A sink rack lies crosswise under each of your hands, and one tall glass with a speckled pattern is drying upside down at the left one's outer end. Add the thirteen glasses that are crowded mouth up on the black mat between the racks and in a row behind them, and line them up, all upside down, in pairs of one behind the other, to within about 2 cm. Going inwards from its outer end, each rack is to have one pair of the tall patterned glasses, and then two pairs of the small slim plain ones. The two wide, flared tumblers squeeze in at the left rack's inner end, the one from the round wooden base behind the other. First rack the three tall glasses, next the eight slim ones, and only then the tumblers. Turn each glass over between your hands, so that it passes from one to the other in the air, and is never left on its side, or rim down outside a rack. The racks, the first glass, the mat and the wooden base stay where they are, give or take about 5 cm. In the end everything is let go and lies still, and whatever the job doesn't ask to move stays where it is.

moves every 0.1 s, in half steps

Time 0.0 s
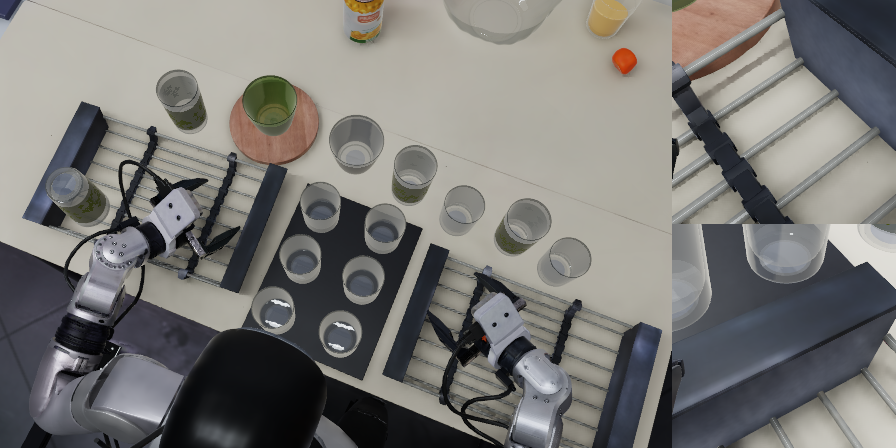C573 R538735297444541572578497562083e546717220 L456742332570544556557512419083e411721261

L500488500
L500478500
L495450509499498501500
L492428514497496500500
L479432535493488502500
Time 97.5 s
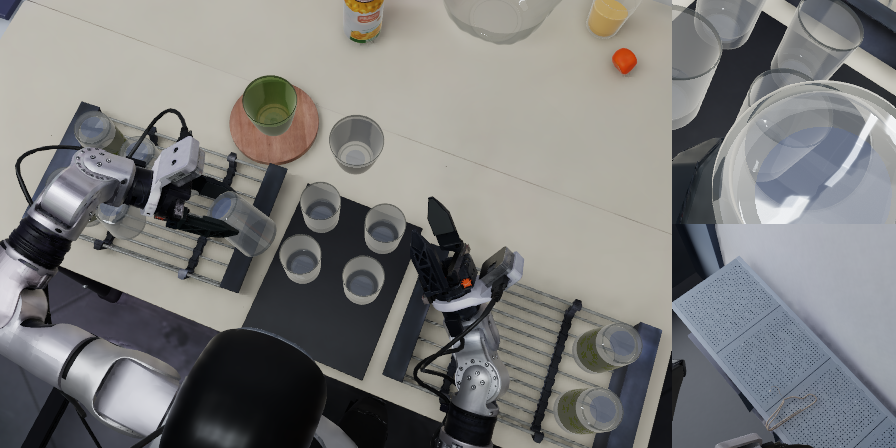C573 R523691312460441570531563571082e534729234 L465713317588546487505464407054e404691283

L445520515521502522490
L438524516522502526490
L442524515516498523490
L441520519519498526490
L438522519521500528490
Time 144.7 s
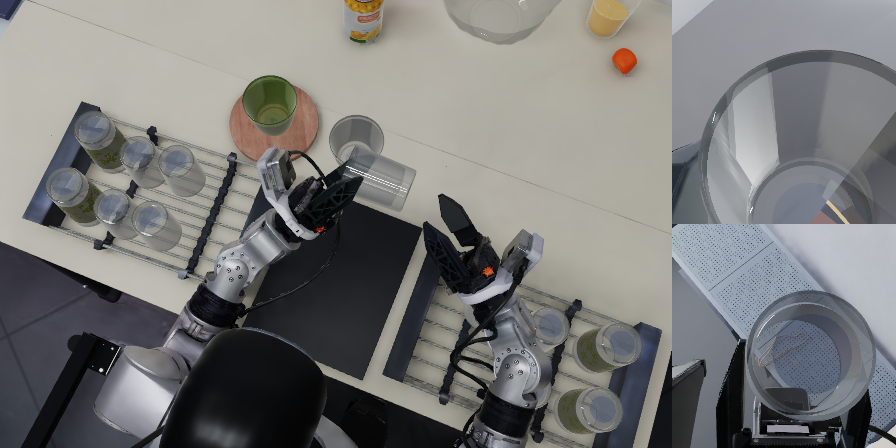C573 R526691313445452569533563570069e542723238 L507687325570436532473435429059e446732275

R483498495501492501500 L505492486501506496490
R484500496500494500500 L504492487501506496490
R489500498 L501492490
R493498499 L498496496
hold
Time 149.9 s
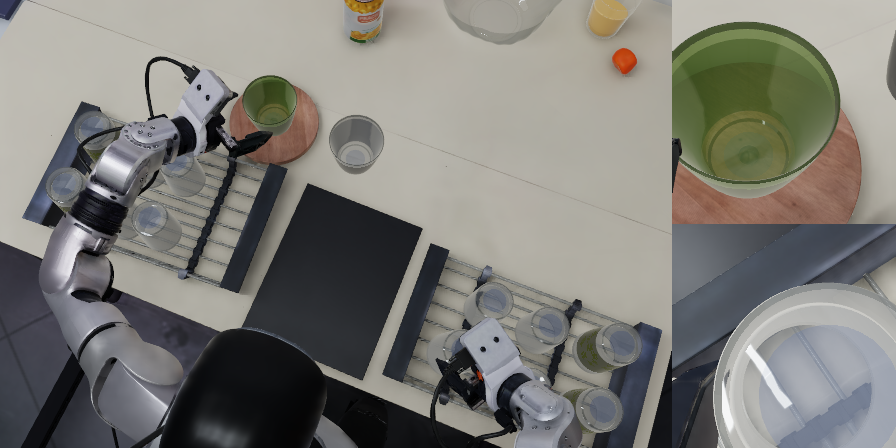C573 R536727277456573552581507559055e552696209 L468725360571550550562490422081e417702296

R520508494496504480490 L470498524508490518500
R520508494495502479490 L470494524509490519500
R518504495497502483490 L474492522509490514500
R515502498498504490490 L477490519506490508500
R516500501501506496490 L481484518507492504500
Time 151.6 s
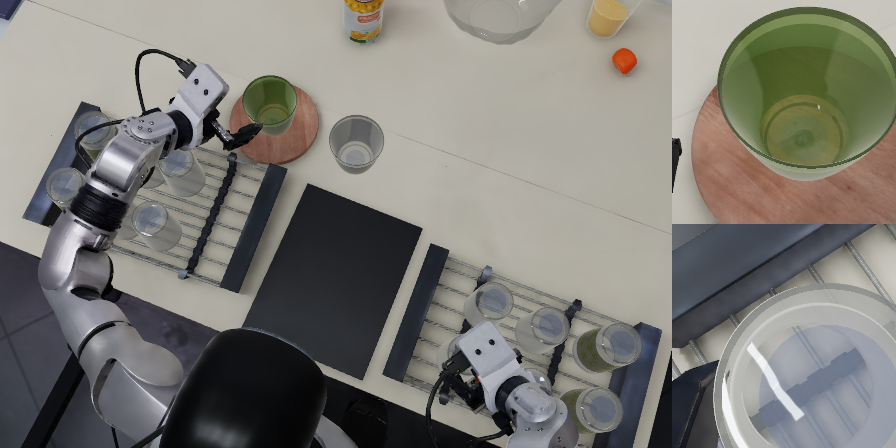C573 R539728276464578551581499558055e552694209 L464725364562555556567500426081e418701297

R503520497 L507538507
R507534496 L517562514
R510542495 L525580515
R510538495 L522572515
R508536494 L528560523
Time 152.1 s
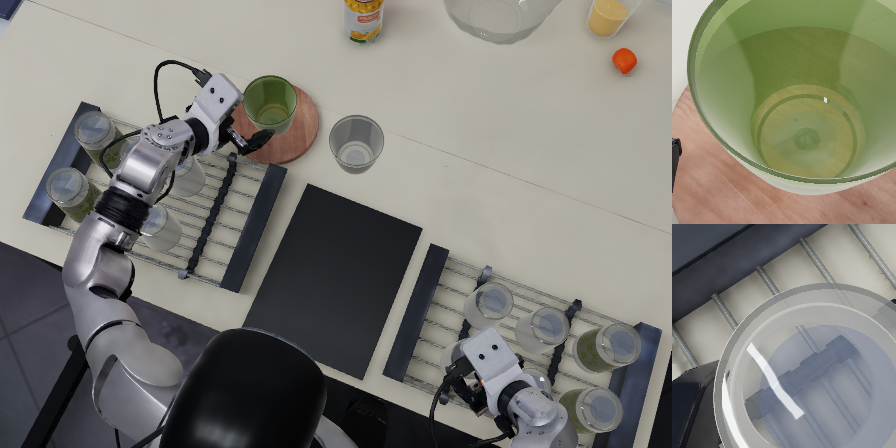C573 R541735275465578551582499557055e551696207 L468737367562555556568499426081e424706298

R510536493 L538556530
R508532494 L539548528
R504528496 L530536523
R499518499 L516522512
R496512499 L513516504
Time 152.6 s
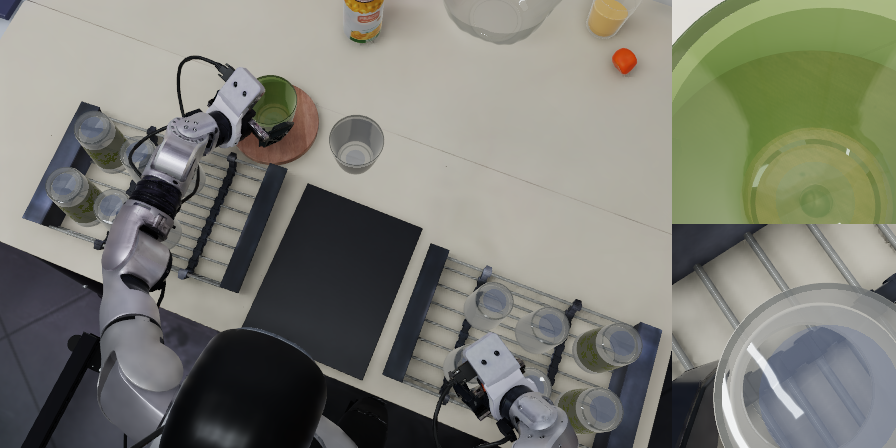C573 R543740274465578551582499557055e550698206 L474743373562554557568499427081e434707303

R497504500 L510510498
R496502502 L511506497
R496496502500498500516 L513504495500504503460
R496490502500498500516 L513504495501504501460
R496470499500498500514 L513500495501504501460
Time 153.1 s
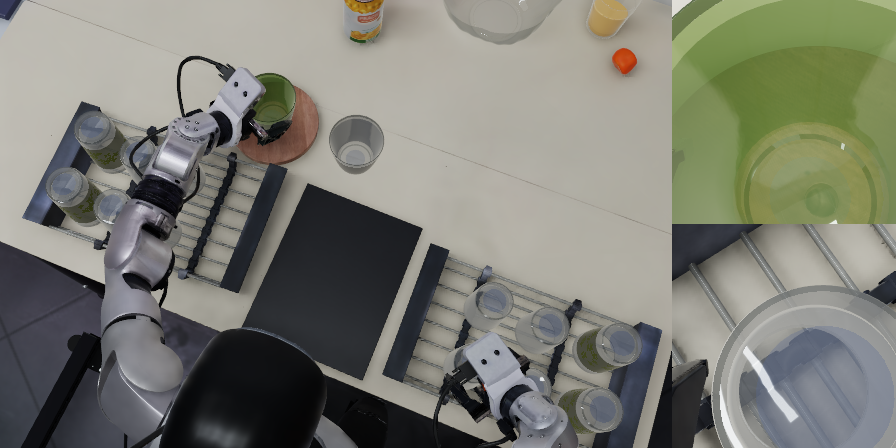C573 R543740275465578552582498557069e550697206 L474744373561555557568500427074e434707303

R496454499 L510494495500504500460
R493440502502500510500 L508470494499504499460
R493432504503502517500 L504446496
R493440510509504528500 L507422493498504487490
R495448517513506536500 L517412488498506473490
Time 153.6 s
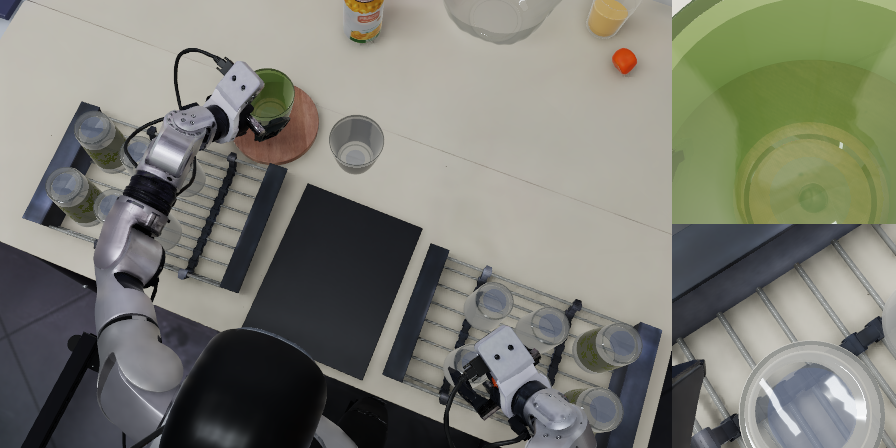C573 R542728276458572555582504557069e551696207 L474737372562556555567498426074e432706303

R495462526516508542500 L523422481496510461490
R493468531516508545500 L527436474496510455490
R488472536514506546508 L528460464493510452490
R486472539514506546508 L534466458494510451490
R483468542514506546505 L541464451495510449490
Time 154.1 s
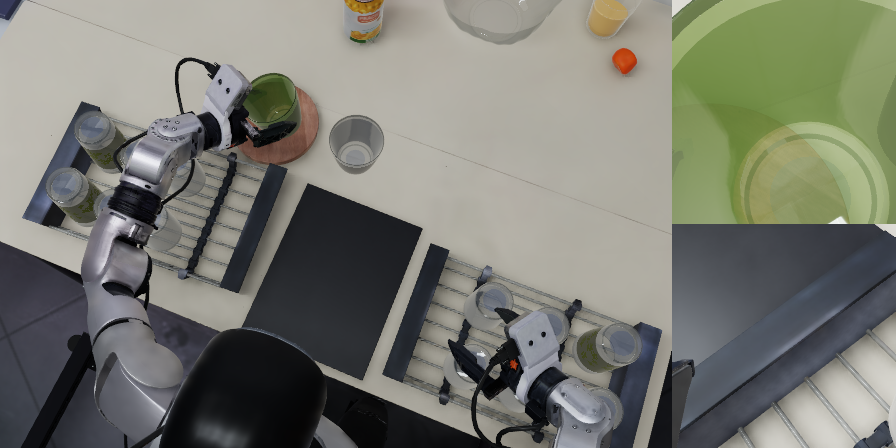C573 R541720285443548567581522554077e552701212 L478731365579539547559475423074e427709299

R483466544514506546500 L549458445498512449490
R482462546514506546500 L550450440498512449490
R479462546514504546500 L550444440498510449490
R475460545513504545500 L550440437495510449490
R473460543513504545500 L549436436497510451490
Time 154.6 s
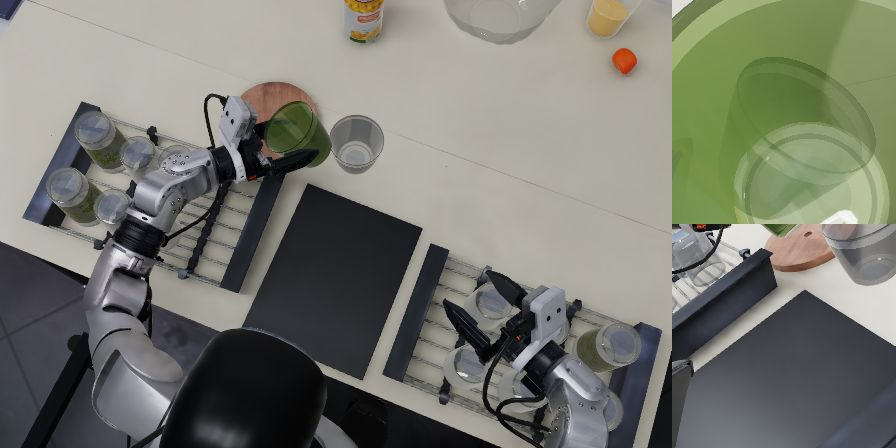C573 R538711296436518574574539554077e552708219 L488726351591515540542454422074e426718292

R472462539513504545500 L546430439497510451490
R470464535514504543500 L543428439497510451490
R477474522508500529500 L530442459499506463490
R475474518509500528500 L527442459499506466490
R472472521511500529500 L530438457496506463490
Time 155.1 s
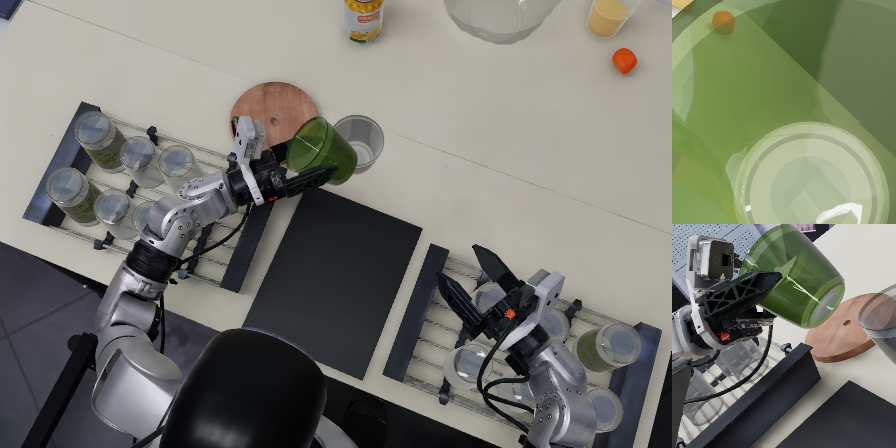C573 R534705303438494578565553555077e548716225 L497716341593492535524442422074e428724286

R472474518512500528500 L528444458496508466490
R471470517514498526500 L528438458496506466490
R468468517514498529500 L528436455495506465490
R468470514514498526500 L527438454495508468490
R466470512514498526500 L527436457496508466490
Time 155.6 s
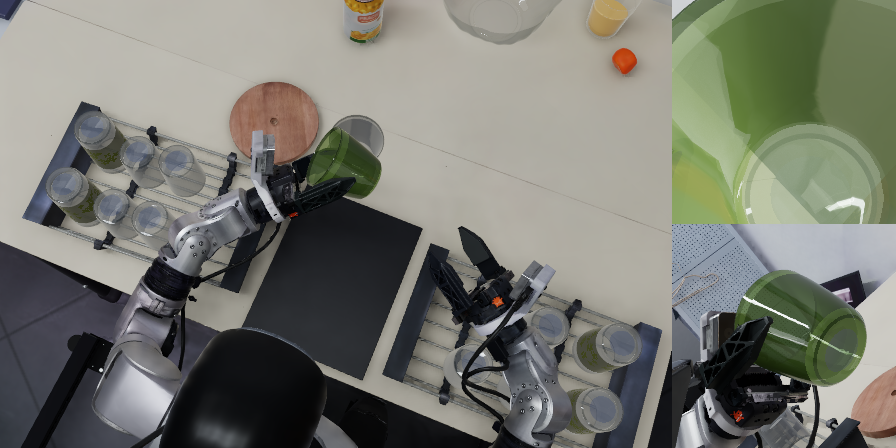C573 R531700307445475579555561558077e543722229 L503705333591473533509436423074e433728282

R465468514515498528500 L530436454495510465490
R466470512514498526500 L528442455493510466490
R466470510514498524500 L524448460493510469490
R468472508514498524500 L520454464495508470490
R468474508514496524500 L519456465495510470490
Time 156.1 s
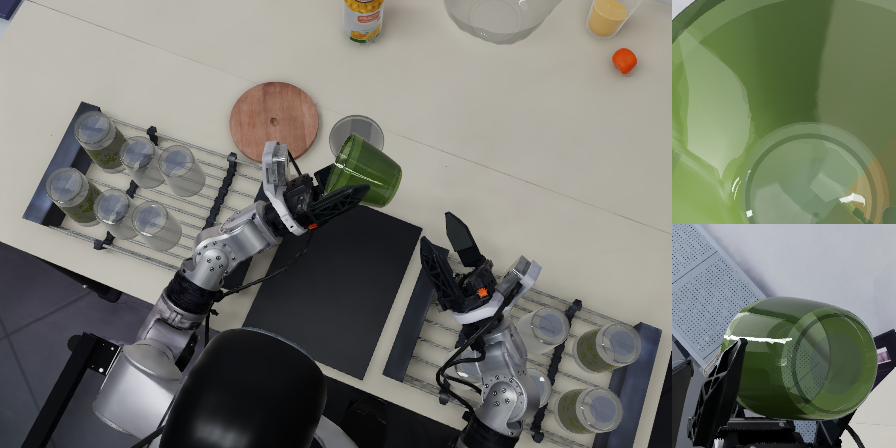C573 R527696310455458579545566561077e536728232 L508695326585456531492433426074e440731279

R470478505512494517500 L513464471498508476490
R473480502510494515500 L512470476496508477490
R475482501510496515500 L512470476498508476490
R475482501509496517500 L511472477498508476490
R475484501510496515500 L509476478498508479490
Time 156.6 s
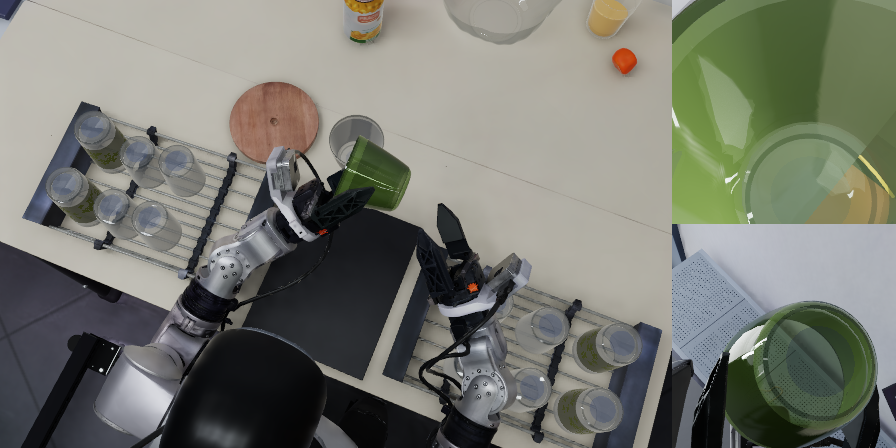C573 R526694312463448576537567564077e530730234 L510690324578446530481433428074e444732277

R475486501509494514500 L509478481498508482490
R474488498509496514500 L511478480498508482490
R474488498509496514500 L511478480498508479490
R477490498507494510500 L506484481498508485490
R476488497506492503500 L507490484500506492490
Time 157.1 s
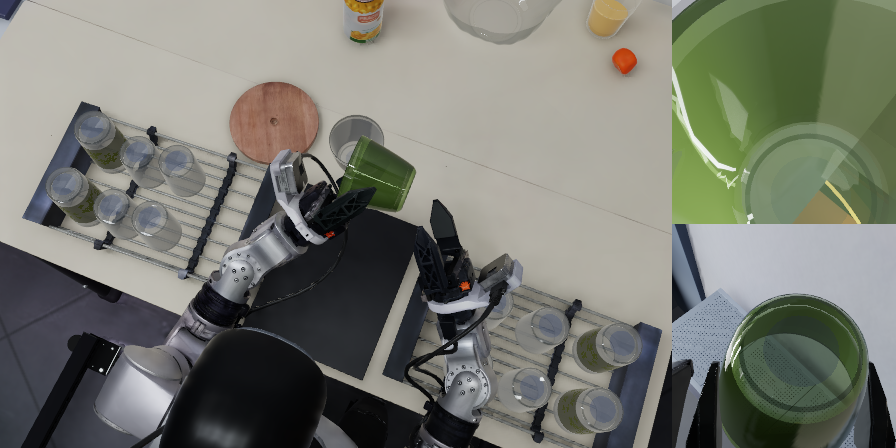C573 R525693312470441575532568566077e526732235 L511687322573439529473434430074e447732276

R479490496506492500500 L505492486501506496490
R479492496504492498500 L505492486500506494490
R479492496503492500500 L505492486500506494490
R479492496503492500500 L505492486501506496490
R481490496503494500500 L502494489
